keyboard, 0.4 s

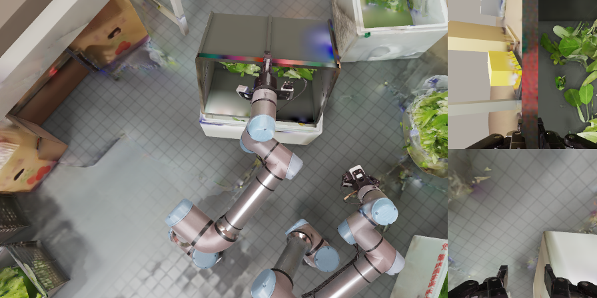R 461 1290 107, 2 88 48, -100 1 3, 48. L 93 996 489, 9 34 94, -4 94 -34, 16. Camera 1722, -5 98 17, 100 6 0

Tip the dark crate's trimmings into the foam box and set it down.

L> d11 f17 w39 i6 l1 x16
